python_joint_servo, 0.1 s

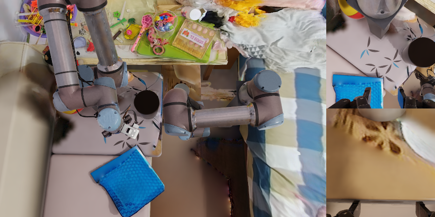R joints 185 8 107 -202 -115 -83, -47 -79 192, 42 -1 -91, -2 -100 0, 88. L joints -78 -118 137 -104 -92 -24, -216 247 822, 8 4 -100, 59 -81 1, 48. Camera -435 43 2004, 26 1 -97, 2 -100 0
right.servo_j([3.221, 0.131, 1.869, -3.519, -2.012, -1.441])
right.gripper.move(0.088)
left.servo_j([-1.362, -2.060, 2.395, -1.812, -1.599, -0.414])
left.gripper.move(0.048)

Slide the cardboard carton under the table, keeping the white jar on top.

right.servo_j([3.169, 0.154, 1.876, -3.571, -2.041, -1.497])
left.gripper.move(0.049)
